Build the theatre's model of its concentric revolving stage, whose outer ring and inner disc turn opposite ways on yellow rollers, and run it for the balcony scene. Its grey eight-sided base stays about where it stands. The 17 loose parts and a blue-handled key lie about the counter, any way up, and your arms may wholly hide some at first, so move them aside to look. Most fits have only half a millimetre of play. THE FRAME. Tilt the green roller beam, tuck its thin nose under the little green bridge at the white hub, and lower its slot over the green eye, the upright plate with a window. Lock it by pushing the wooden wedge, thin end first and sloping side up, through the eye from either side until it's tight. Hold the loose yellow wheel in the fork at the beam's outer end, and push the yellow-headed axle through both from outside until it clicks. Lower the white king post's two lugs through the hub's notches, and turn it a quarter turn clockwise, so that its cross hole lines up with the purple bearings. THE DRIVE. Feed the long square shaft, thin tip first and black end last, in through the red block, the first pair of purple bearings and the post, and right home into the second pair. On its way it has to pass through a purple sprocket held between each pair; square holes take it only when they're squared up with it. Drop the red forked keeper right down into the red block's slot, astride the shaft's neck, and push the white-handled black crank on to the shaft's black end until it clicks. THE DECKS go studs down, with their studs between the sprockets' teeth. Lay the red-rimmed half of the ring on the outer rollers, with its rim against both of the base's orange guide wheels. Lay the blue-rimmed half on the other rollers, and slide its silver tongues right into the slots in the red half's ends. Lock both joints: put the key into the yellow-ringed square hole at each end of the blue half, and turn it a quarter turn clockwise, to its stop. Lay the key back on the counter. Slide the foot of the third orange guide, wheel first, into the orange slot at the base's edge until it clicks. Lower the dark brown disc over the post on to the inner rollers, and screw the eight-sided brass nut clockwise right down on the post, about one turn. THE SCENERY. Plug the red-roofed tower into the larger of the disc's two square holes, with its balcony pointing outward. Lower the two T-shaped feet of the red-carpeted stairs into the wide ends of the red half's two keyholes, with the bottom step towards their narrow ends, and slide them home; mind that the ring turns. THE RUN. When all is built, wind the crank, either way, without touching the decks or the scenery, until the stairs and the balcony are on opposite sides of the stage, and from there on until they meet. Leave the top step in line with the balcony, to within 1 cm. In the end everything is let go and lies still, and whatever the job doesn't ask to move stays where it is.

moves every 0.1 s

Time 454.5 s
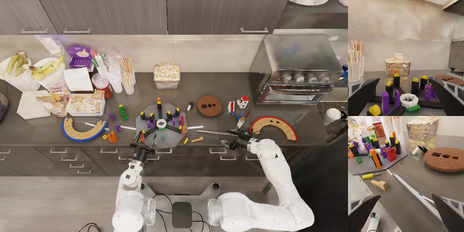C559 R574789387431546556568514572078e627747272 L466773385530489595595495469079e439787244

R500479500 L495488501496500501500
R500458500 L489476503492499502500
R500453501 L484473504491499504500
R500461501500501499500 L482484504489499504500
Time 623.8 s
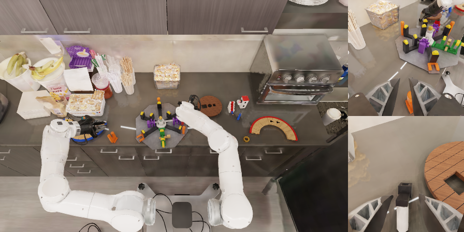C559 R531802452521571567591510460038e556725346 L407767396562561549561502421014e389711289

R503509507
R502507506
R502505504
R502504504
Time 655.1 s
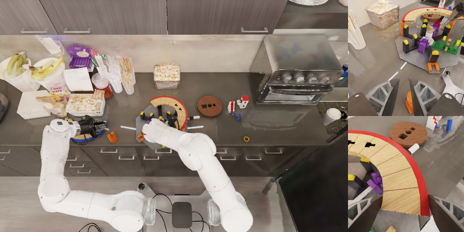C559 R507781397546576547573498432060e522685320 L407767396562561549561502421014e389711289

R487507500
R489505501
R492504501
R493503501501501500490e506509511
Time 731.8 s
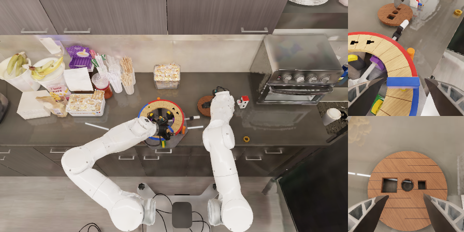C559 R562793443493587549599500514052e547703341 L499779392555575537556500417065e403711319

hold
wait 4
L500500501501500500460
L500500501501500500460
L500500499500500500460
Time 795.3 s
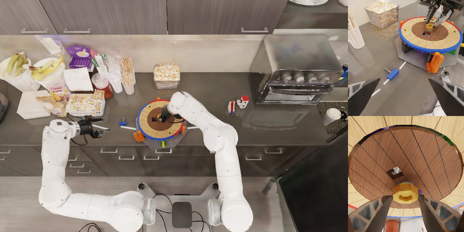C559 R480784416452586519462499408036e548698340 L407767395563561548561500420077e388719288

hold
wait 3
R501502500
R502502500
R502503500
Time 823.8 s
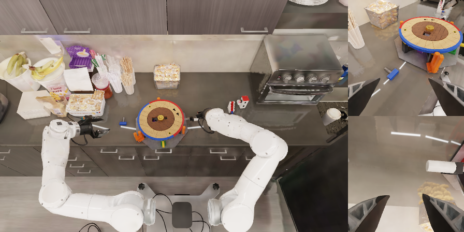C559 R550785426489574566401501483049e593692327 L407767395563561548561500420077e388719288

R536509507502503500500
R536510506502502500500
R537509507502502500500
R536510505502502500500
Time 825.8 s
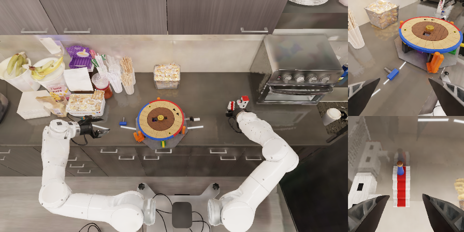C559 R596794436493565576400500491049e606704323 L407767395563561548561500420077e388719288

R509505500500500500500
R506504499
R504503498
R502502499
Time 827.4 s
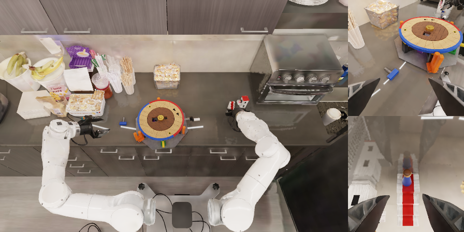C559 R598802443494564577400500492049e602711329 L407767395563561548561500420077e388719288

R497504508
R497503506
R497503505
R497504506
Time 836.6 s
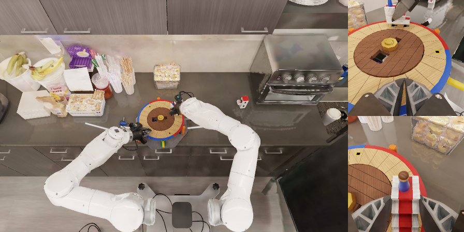C559 R501781432464577553583500556032e575705341 L469784394563561549561501421000e390719296

L502509500
L500509500
L500507499
L499507499
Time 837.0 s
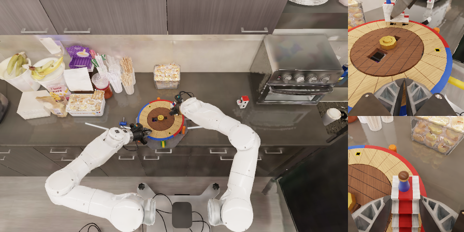C559 R501781432464577553583500556032e575705341 L469786394563560548560500420000e390719297

L499507499
L500505500
L500503500
L500502499
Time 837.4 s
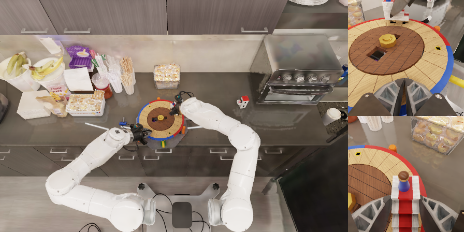C559 R501781432464577553583500556032e575705341 L469787394563560548560501420000e390719297

L499502499
L499502499
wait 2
L500502500
L500503500
L500503500
L500503499
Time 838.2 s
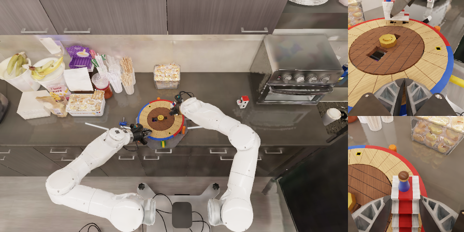C559 R501781432464577553583500556032e575705341 L469787394563560549560501420000e390719297

L500503499
L500503499
L500503499
L500503499
L500503499
L500503499
R501502500 L500503499
R501504500 L500503499
R501505500 L500503499
R501505499 L500503499
R501505500e495496500 L500503499
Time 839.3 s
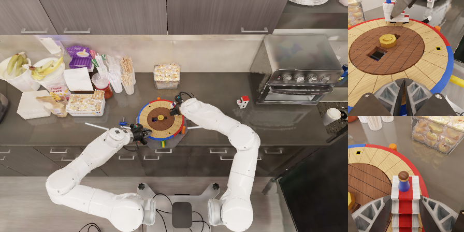C559 R501783432464576553583500556032e575705341 L469787394563560549560501420000e390719297

R502506500e494495500 L500503499
R502506500 L500503499
R501507500 L500503499
R500504500 L500503499
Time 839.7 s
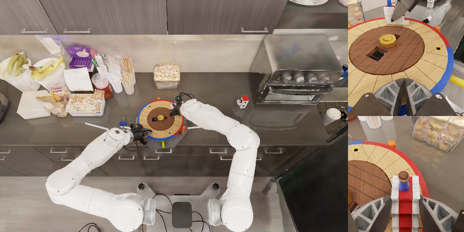C559 R501785432464576553583500556032e574704341 L469787394563560549560501420000e390719298

R500502500 L500503499
L499503499
L499503499
L500503499
L500503499
L500503499
L500503499
R501501499500501499508 L499503499
R502501498 L499503499
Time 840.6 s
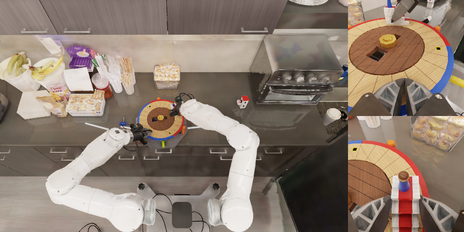C559 R502785432465577554583499555032e574704341 L469787394563560549560501420000e390719298

R502501497 L500503499
R503501496 L500503498
R504501496 L500503498
R504501495 L500503498
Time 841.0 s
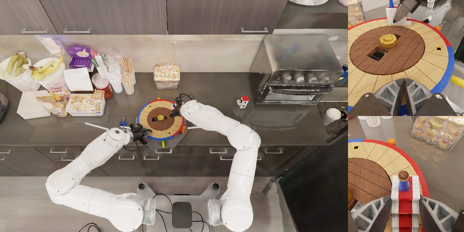C559 R502785430465577554583499555032e575704341 L469787394563560549561501420000e390719298

R504501495e500492497 L500503498
R504501496e499492497 L500503498
R504501496 L500503498
R503501496 L500503498
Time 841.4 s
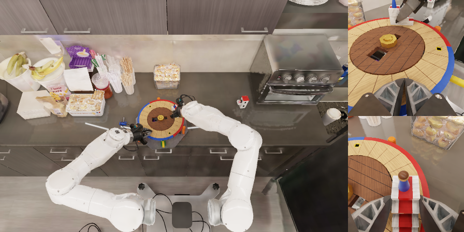C559 R503785429465576554583499556032e575702340 L469787394563560549561501420000e390719298

R503501497 L500503498
R502501498 L500503498
R500500500 L500503498
L501503498
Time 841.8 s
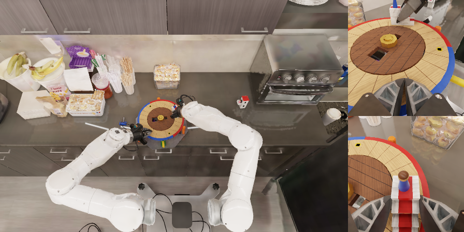C559 R503785429465577554583499555032e575702340 L469787394563560549561501420000e390719297

L501503498
L500503498
L500503498
R500500500500500500514 L500503498
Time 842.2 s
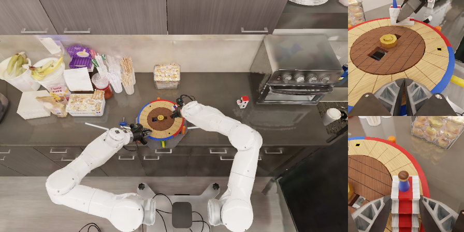C559 R503785429465577554583499555035e575702340 L469787394563560549561501420000e390719298

R500500500500500500514 L500503498
R500500500500500500509 L500503498
L500503498
L500503498
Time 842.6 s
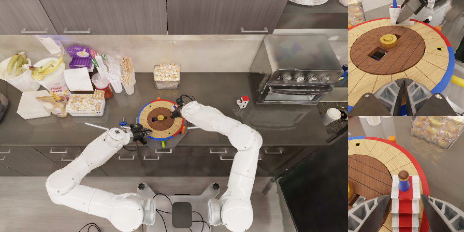C559 R503785429465577554583499555046e575701339 L469787394563560549561501420000e390719297

L500503498
L500503498
L500503498
L500503498
L500503498
L500503498
L500503498
L500503498
L500503498
L500503498
R504487494501500500506 L500496498500500500540
R509474487501500500506 L500490497500500500540
R507479492 L501491499500500500540
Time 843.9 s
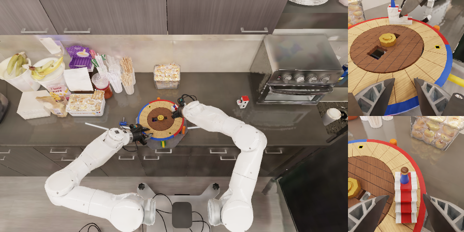C559 R505779426465576554583499555051e579697337 L469786393563561548561500421037e389719295

R507480493 L494482497501500500540
R511477490 L486474492501500500535
R523478495503502502500 L480474496502500499520
R532487498504504502500 L476481499501501499506
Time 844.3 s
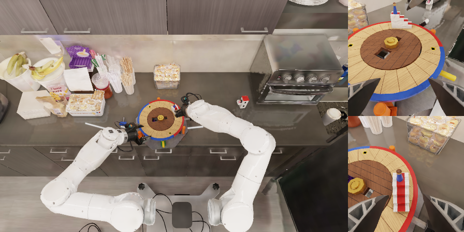C559 R511772423465575556584499554051e585693332 L462779390563561547560500420077e388722288

R533494499503504501500 L475486502
R532495501504504502500 L473487505
R536497501504505502500 L469489505
R537498501504505502500 L467489506
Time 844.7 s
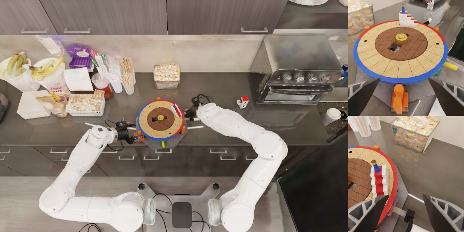C559 R525770423467571563587498549051e595693326 L450776390564562547560499420077e387724284

R536498502504505502500 L467489506
R538501502504505501500 L466489507
R536501502504504501500 L467490507
R536503502504504502500 L467489506
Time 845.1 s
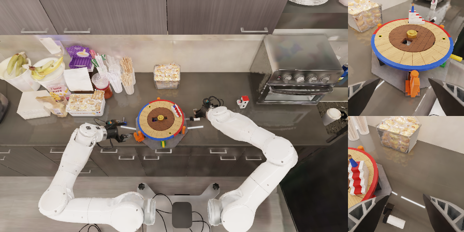C559 R540770424469566569590496544051e604695320 L437774392564561547560499420077e387725283

R537504503505505502500 L466489506
R536505503504505502500 L467489506
R535505504504505502500 L467490506
R536505504504505502500 L467489506
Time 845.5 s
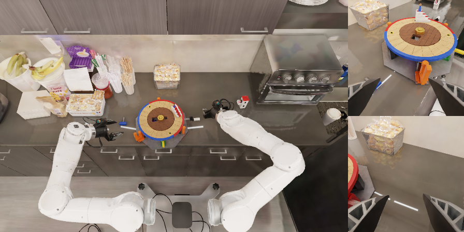C559 R554771426473560575593496537051e611699315 L423772393564561547560499420077e387724283

R536507503504504502500 L467489506
R536506504504504502500 L467489506
R538506505504505502500 L466490506501499501500
R537507505504505502500 L466492505e501499509
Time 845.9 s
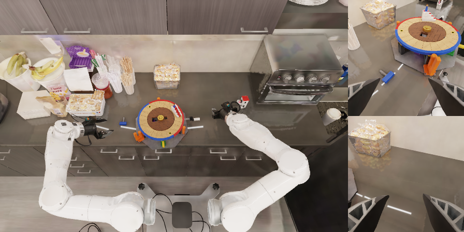C559 R568773428475554580595496532051e616703310 L410768394563561547560500420077e387722286

R536508504504505502500 L481495503e501502505
R537507505504505502500 L494497503
R537507505503505501500 L500497501
R537508505503505501500 L500496502
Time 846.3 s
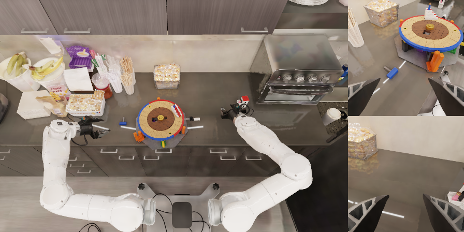C559 R582775430479549585597497526051e620707307 L406768395563562548561500421077e387723288

R536509505504505502500 L501496502
R536510505504505502500 L501496502
R534514505504504501500 L501497501
R533517506503504501500 L501498501
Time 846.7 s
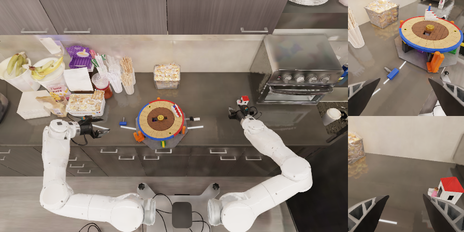C559 R596779433483543589598498520051e621712306 L407768395563561548561500420077e387723288

R531519505502504501500
R530520506503504501500
R527522507503503501500
R525522506503503501500
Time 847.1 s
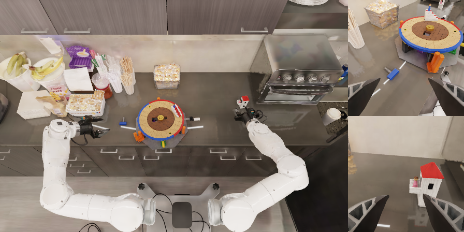C559 R608787435487538591599499515051e620716309 L407767395563561548561500420077e387723288

R516513504
R512511503501502500500
R512509505e493503512
R512512503501501501500e492502512
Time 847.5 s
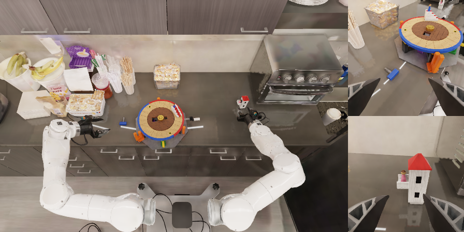C559 R613791437488536593599500512051e619719313 L407767395563561548561500420077e387723288

R510511503
R508510501500501500500
R507506502
R505504502501501500500
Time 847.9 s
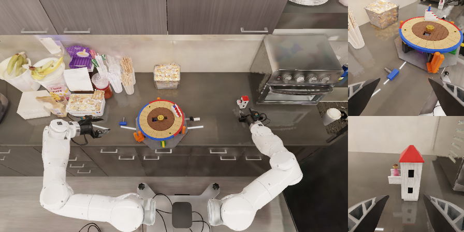C559 R616795437489535593599500511051e617721315 L407767395563561548561500420077e387723288

R505504502e494499508
R505505501e493498509
R505505501500501499500
R504502501
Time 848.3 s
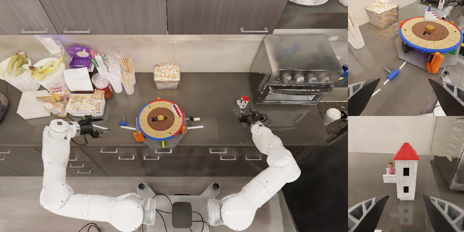C559 R618796438490534593599500510051e615721318 L407767395563561548561500420077e387723288

R501502500
hold
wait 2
R500505510
R499508519
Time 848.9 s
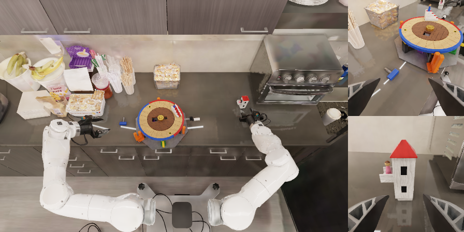C559 R619798440491534593600500509051e614722320 L407767395563561548561500420077e387723288

R496506518
R497505515
R498504512e486507515
R498504510501499500500e486505514
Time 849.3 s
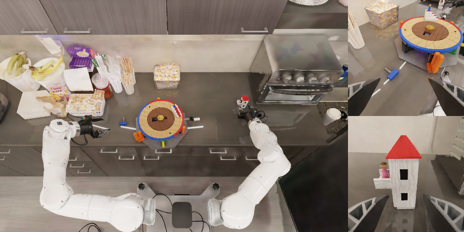C559 R618799446491534594600501510051e609726325 L407767395563561548561500420077e387723288

R498504508
R499504506
R499503506
R499502506
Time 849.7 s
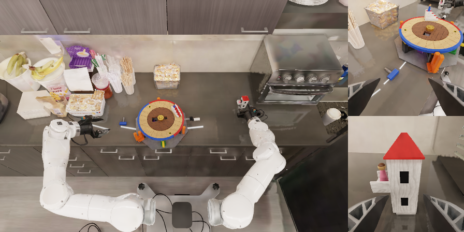C559 R618800449490533594600501510051e605728329 L407767395563561548561500420077e387723288

R499503506
R498503505
R497503503
R499502500
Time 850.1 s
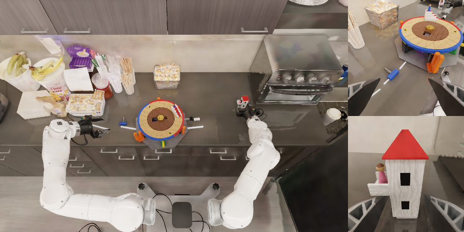C559 R617801451490533594599500510051e600728333 L407767395563561548561500420077e387723288

hold
hold
hold
hold
R500500500500500500460
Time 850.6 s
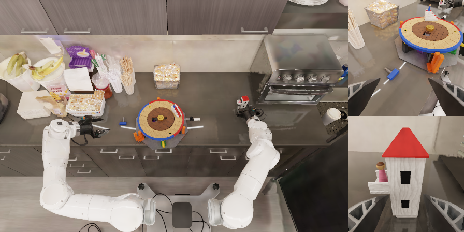C559 R617801451490534594599500510044e600728333 L407767395563561548561500420077e387723288

R500500500500500500460
R500500500500500500464
R500500500500500500465
R500500500500500500465
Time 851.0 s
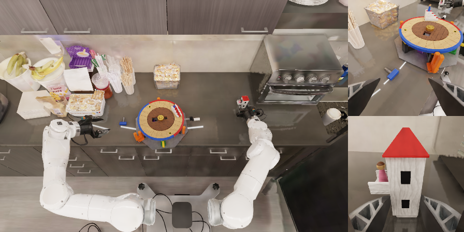C559 R617801451490534594599500510036e600727333 L407767395563561548561500420077e387723288

R500500500500500500465
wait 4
R500484500
R499469500
R491461498
R481467492
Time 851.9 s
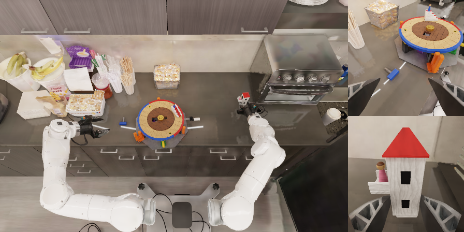C559 R614790450491534594599499510036e601717331 L407767395563561548561500420077e387723288

R473475489
R471480488
R468484488
R481489494
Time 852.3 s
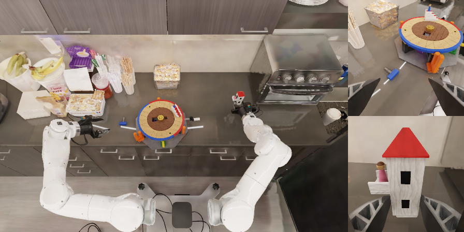C559 R603783445490534594599500510036e600704328 L407767395563561548561500420077e387723288

R480491493
R475488490
R466485489
R467488488
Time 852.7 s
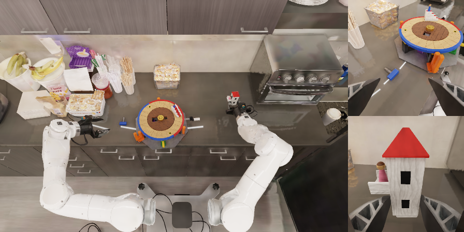C559 R593778441491534594600500510036e597697327 L407767395563561548561500420077e387723288

R466491487
R465492487
R465492488
R464493488
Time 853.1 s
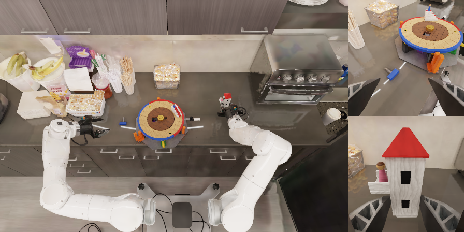C559 R580775436491534594600500510036e593691326 L407767395563561548561500420077e387723288

R464493487500498500490e492490498
R477495493e497495498
R478495493
R472494490
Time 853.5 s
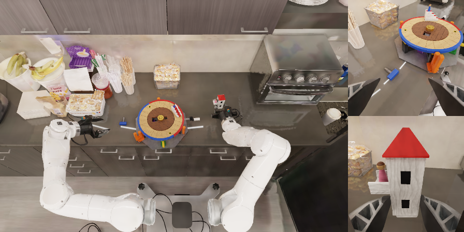C559 R569774432490534593599499511036e590687326 L407767395563561548561500420077e387723288

R462493487
R477495493
R477496493
R472494490
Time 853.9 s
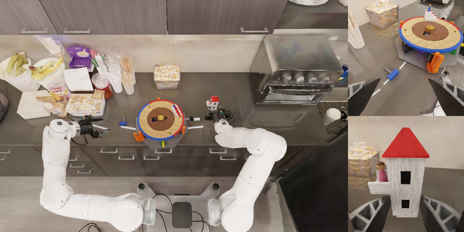C559 R559772428490534593599499511036e586685326 L407767395563561548561500420077e387723288

R462493487e490494500
R477495492e498498500
R477495492
R472494490
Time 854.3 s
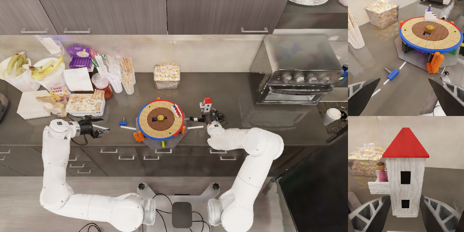C559 R548770424490534593599499511036e582683326 L407767395563561548561500420077e387723288

R462493488
R477495493
R477496493e496500502
R472496491e492501504
